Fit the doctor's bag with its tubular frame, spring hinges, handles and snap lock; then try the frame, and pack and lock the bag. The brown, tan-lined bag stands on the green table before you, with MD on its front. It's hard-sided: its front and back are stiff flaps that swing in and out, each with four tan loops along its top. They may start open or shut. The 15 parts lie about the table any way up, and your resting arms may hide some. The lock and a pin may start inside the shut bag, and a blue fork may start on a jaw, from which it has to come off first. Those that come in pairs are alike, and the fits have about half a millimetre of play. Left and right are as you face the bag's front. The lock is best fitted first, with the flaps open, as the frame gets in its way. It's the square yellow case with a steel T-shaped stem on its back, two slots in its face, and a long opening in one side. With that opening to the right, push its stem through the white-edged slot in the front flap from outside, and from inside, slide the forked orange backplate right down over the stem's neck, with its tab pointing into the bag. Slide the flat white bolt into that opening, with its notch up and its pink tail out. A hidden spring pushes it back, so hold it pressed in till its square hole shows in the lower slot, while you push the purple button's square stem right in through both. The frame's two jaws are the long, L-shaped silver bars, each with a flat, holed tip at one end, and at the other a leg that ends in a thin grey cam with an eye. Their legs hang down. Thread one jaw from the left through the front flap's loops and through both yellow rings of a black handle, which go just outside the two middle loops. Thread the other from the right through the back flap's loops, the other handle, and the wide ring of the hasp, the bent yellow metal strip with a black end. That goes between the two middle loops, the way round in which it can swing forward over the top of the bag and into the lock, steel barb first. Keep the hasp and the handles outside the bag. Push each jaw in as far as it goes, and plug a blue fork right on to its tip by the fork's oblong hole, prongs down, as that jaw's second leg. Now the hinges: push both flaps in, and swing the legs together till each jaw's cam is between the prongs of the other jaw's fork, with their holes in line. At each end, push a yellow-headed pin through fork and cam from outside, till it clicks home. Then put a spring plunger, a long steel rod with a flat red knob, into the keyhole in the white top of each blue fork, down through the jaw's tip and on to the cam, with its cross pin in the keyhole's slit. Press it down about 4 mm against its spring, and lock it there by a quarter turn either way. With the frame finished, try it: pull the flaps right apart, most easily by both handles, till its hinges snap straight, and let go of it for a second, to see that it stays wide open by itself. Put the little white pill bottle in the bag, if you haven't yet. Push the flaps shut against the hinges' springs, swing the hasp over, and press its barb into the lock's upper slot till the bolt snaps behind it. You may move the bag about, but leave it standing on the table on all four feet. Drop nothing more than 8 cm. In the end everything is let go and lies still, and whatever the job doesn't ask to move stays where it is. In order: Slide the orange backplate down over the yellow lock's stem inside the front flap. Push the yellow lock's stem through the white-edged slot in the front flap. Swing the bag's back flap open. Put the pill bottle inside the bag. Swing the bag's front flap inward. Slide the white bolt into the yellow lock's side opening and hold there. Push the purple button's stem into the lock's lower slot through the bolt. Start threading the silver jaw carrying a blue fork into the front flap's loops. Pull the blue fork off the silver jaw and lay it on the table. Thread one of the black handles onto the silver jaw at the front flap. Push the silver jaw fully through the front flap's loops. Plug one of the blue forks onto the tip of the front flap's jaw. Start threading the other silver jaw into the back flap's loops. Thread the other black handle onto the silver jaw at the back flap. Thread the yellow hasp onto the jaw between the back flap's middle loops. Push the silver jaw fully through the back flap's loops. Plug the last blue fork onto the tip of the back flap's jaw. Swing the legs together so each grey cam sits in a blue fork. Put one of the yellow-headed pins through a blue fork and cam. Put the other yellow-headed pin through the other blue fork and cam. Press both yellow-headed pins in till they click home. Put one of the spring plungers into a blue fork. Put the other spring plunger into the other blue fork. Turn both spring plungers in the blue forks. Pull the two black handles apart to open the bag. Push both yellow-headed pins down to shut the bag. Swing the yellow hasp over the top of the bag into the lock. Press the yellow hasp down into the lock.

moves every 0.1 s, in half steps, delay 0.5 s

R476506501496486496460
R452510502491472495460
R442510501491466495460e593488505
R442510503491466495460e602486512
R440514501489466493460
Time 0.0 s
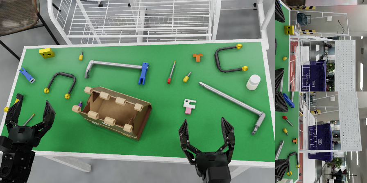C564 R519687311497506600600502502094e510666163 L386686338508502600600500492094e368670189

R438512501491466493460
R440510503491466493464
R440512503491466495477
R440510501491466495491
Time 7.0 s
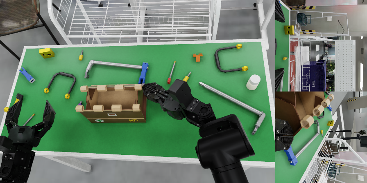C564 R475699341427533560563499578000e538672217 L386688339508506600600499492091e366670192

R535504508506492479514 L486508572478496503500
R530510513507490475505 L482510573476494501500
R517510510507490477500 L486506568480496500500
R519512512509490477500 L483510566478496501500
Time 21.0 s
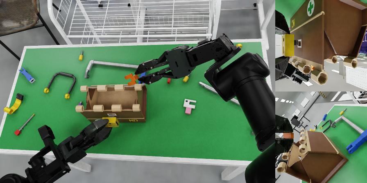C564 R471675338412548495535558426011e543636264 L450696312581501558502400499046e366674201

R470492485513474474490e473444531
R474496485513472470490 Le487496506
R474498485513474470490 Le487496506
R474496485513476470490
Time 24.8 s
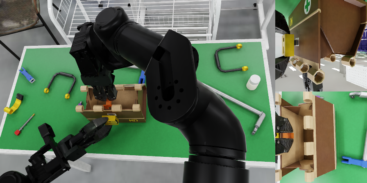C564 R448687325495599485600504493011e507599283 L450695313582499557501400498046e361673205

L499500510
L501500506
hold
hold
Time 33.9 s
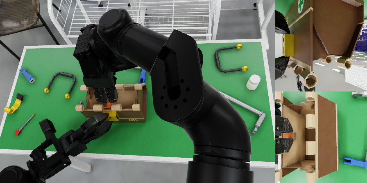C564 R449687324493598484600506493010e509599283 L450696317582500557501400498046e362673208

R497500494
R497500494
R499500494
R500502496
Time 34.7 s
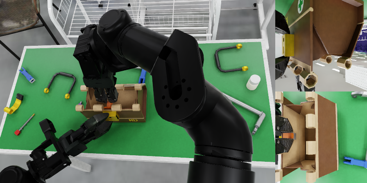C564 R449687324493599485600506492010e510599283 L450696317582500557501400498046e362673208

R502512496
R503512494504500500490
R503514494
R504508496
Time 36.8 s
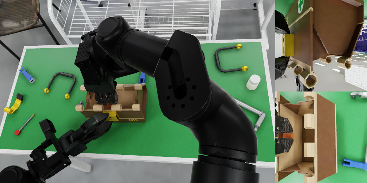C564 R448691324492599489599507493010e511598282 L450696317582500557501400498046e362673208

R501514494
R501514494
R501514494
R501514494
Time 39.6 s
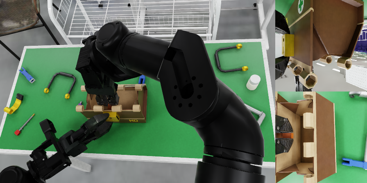C564 R448692324492599492599508492010e513597282 L450696316583500556501400499046e362673208

R500518482
R500518482
R500518482
R500518482
R500518482
R501510490498498500514
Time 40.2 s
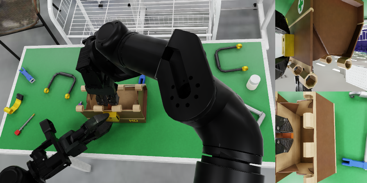C564 R448692324492599492599508492010e513596282 L450696316583500556501400499046e362673208

R502502500500500500513
R502502498500500500511
R500498498500500500505
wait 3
R497490494
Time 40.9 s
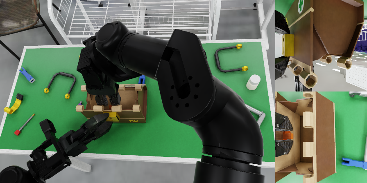C564 R449692324492599493599508492021e513596282 L450696316582500557501400498046e362673208

R495478494
R493482493498500502478
R491490493498500502478
R493502493498500502484
R491508491
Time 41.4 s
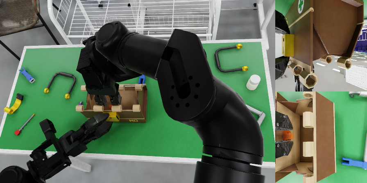C564 R449692324492599493599507492022e513596282 L450696316582500557501400498046e362673208

R491512489
R492516487
R494514487
R494510487
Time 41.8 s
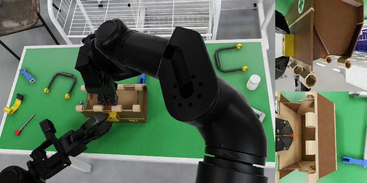C564 R449690323492599493599507491000e514595282 L450696316582500557501400498046e362673208

R496508486
R496508486
R496508486
R496508486
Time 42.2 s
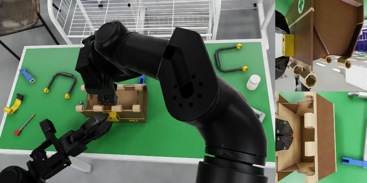C564 R448691324491599494599508491000e514595282 L450696316582500557501400498046e362673208

R496508486
R496508486
R496508486
R496508486
R498498502500498500536
R502488520502500500536
R503492530506502499531
R502498536510502501514
R498500532514500500505
R499498530516500500500
R499494526516500500500e497468494
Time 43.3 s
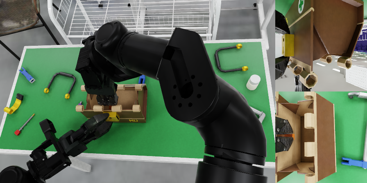C564 R448691324492599494599508492014e514595282 L450696316582500557501400498046e362673208

R503492526518502498500e495462494
R505490528518500496500
R505492530520500498500 L502502498
R504492534520502500500 L502504498
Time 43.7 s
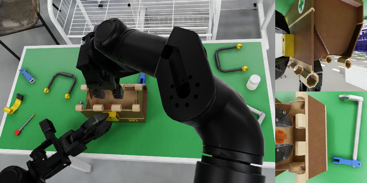C564 R449691330492600501599508492036e513594282 L450696317582500557501400498046e362673208

R504492532518502500500e489464491 L502502498
R504492534518502500500e481460492
R508490531518500496500
R507494525514500496500
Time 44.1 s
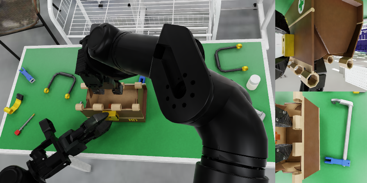C564 R449690335493599514599508493036e512588281 L450695317582500557501400498046e362673208

R503494522512500499500
R503494522512500501500e483476494
R503494522512500499500
R504494522510502499500
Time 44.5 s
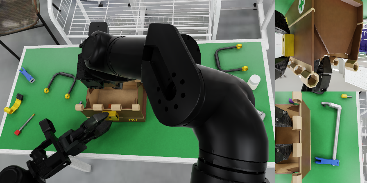C564 R449689340493597525599509494036e511583279 L450695317582500557501400498046e362673208

R502494518508502499500
R502494516e485488496
R502494514e485488496
R503494512
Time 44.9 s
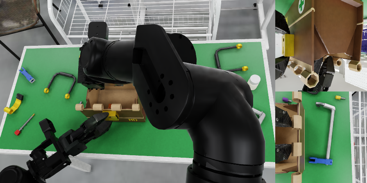C564 R449689343493595532599509495036e509580279 L450695317582500557501400498046e362673208

R503494510
R501494510
R501494510
R501494510
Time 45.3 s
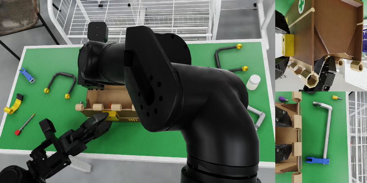C564 R449689344494594534600508494036e507579278 L450696317582500557501400498046e362673208

R501494508
R501494508
R499494508
R499496506
R499496506
R499496506
R499496506
R499496506
R498496504
R498496504
R500498504
R500498504
R498498504
R498498504
R500498504
R500498504
R500498504
R498498504
R498498504
R498472486 L500500498500500498514
R496448468 L498500498500500500512
R492454469 L498500500500500500511
R509466477497508508520 L494506505
R530468482496518517520 L494508505
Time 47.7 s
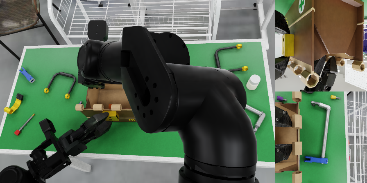C564 R450688345494594534599508494036e507577278 L450696317582500557501400498046e362673208

R543480493497526523516 L495508507
R545500491495528525506e556490481 L495508507
R551512492495530523500e554494482 L493508505
R558510497497530523500 L493510505
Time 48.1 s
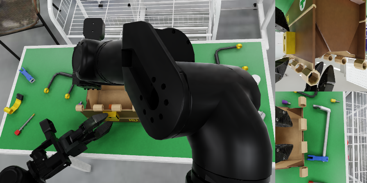C564 R451680340493594534599510491040e512572275 L451694316583498556500400498057e362673208

R554510496495530525500 L493510505
R554512494495530523500 L493508507
R552512494495530523500e546502479 L493508507
R552512494495530523500e544504477 L493510505
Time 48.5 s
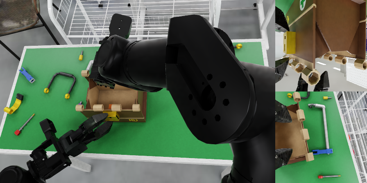C564 R459678340485593534593525474055e523570271 L451694316583498556500400498057e362673208

R554510498498532520500 L493510505
R550512496498532520500 L493510507
R546512495496532521500 L493510507
R548512497498534520500 L493508505
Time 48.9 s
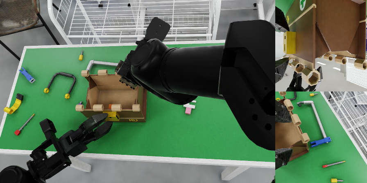C564 R470679340477590536580539454055e535571267 L451694316583498556499400498057e362673208

R546512497498532520500 L494508505
R545512493498532520500 L494508505
R546510497498534520500 L493510507
R546512495498534520500 L493510507
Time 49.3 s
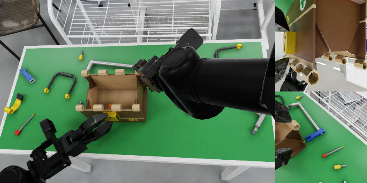C564 R482681341472586542557550435055e546574262 L451694316583498556499400498057e362673208

R544510499498534520500 L493508507
R542510499498534518500 L494508505
R540508499500534516500 L494508505
R540508499500534516500 L494508505
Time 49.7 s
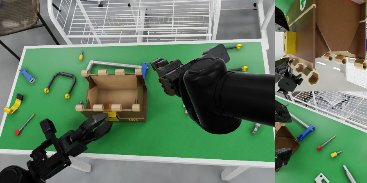C564 R492683341471582549531556424055e555579256 L451694316583498556499400498057e362673208

R540508499500534516500 L493510505
R542506501500534516500 L493510505
R540506499498534516500 L494508505
R542506501500534516500 L494508505
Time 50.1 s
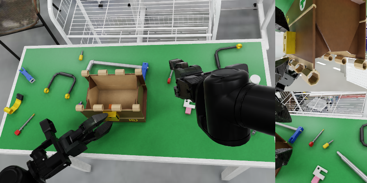C564 R503685341474579556503559419055e562584251 L451694316583498556499400498057e362673208

R543506503500536516500 L494508505
R544508501498536514500 L494508505
R543506505498536514500 L494508505
R543506505497536512500e511524491 L494506505
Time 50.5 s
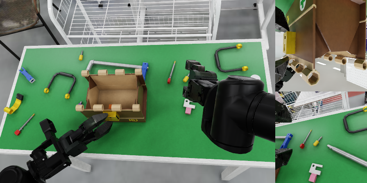C564 R512687341480577561476557421055e566588247 L451694316583498556500400498057e362673208

R545506505495536513500 L496504504
R543506503496536515500 L498502502
R545506505497536512500
R545508505495536513500
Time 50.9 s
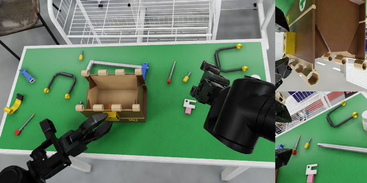C564 R522688341489576564450552430055e569592244 L451695316583499556500400498057e362673208

R543506505495536513500
R545506507495536513500
R541508505493536513500
R541506505493536513500
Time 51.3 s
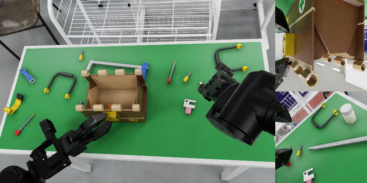C564 R531690342499577563429544445055e570595243 L450695316582499557500400498057e362673208

R537504508493534513500
R539506508491536513500
R537506508491536513500
R539506508491534513500e495516513
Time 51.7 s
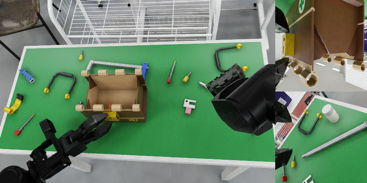C564 R540692342508581558413535465055e570597244 L450695317582499557500400498057e362673208

R539508506492534515500e493516513
R537508506490534515500
R537508508490534515500
R539508508490534515500
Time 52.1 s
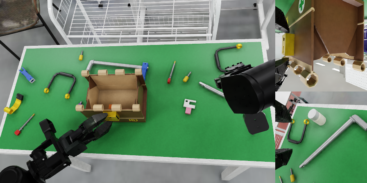C564 R548694342514585550404524487055e568598246 L450695317582499557500400498057e362673208

R527504505493520509500
R521504506495516509500
R517506504493520513500
R523506505493520511500
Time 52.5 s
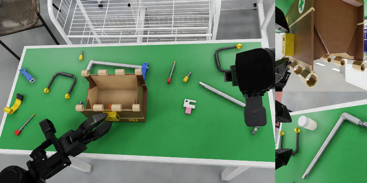C564 R556696343516591539401513509055e567600249 L450695317582499557500400498057e362673208

R513502505497512506500
R508502503496510504500
R508502501495510507500
R512502503495512507500
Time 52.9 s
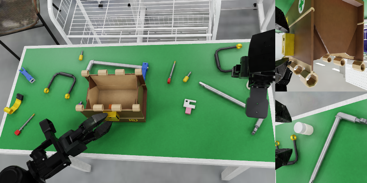C564 R560697343514593533403507522055e564600252 L450695317582499557500400498057e362673208

R514504502497512506500
R514506500497512506500
R508506499496508504500
R502504502
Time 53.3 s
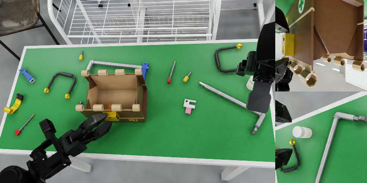C564 R564698344512595527405503532055e562601256 L450695317582499557500400498057e362673208

hold
hold
R496502498
R496502498
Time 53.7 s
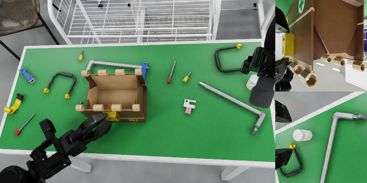C564 R567699344511596524408500539055e560602258 L450695317582499557500400498057e362673208

hold
hold
hold
hold
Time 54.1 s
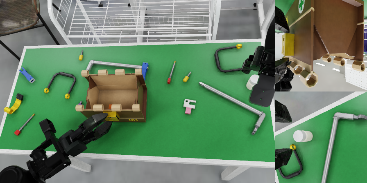C564 R566699344510597524408500539055e559603259 L450695317582499557500400498057e361673207

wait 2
R500514502 L487494473
R502530504 L474490447
R506530503 L474492445
R506522503500502498500 L479476474500500500460
R505516506 L482460498500500500460
R502516504 L484460504502500500460
R504512504 L490470501502502500470
R504510504 L492476499500502500481
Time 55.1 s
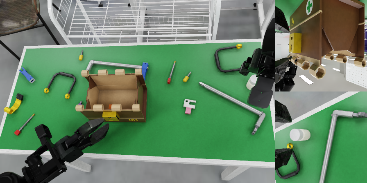C564 R566702344510597524408500539055e559604260 L447694311582500557501400498057e359671203

R502506504 L494478501500500500492
R504506504 L496484498
R502506504 L496486498
R502504504 L496490498
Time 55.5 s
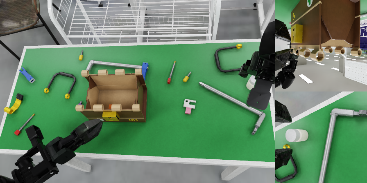C564 R567706344510597523408500540055e557606261 L443687310582499557500400498008e356669200

R502506504 L500494498
R504510504
R504510504
R504504504
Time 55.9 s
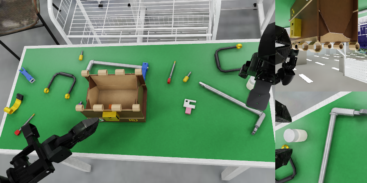C564 R567708345510597523408500540055e557607261 L442684311582499557501400498000e355668200

R502500504
R502500502500502500460
R502500502500502500460
R502498502500500498460
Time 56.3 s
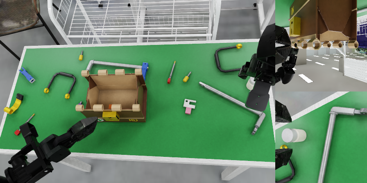C564 R567710345510597523408500540055e556608262 L442683311582499557501400498000e354668200

R500498502500500498470
R500498502500500500469
R500498502500500500469
hold
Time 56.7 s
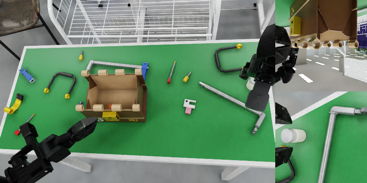C564 R567710345510597523409500540031e556608262 L442683311582499557501400498000e354668200

hold
hold
hold
R500468500
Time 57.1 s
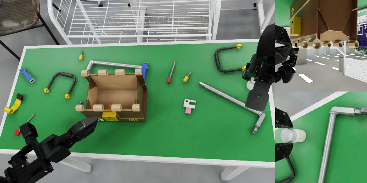C564 R567710345510597523409500540031e556608262 L442683310582499557501400498000e354668200

R498436498502498498490
R470420501504496500490
R437424497502492502490
R420448501502490502490
R422470505502492502490
R422484501500492502490
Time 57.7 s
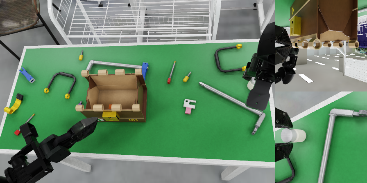C564 R568704344512597523409502540031e557605261 L442683310582499557500400498000e354668200

R448488502
R444486502502494500490e502506500
R436484501502494500490e500506500
R420482501502492504490
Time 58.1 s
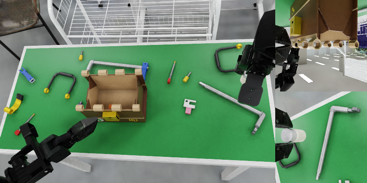C564 R555694343510597523407501536031e560600257 L442683310582499557500400498000e354668200

R446486502502494502490
R446484502502494500490
R436482501500494500490
R422478501500490502490
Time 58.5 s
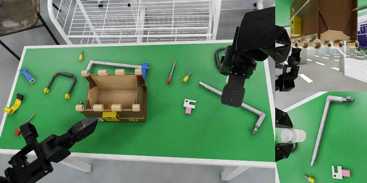C564 R543692343510597524405501532031e560600257 L442683310582499557500400498000e354668200

R448484502502494502490
R448484500502494500490
R437480497502494500490
R421474499502492502490e486504516
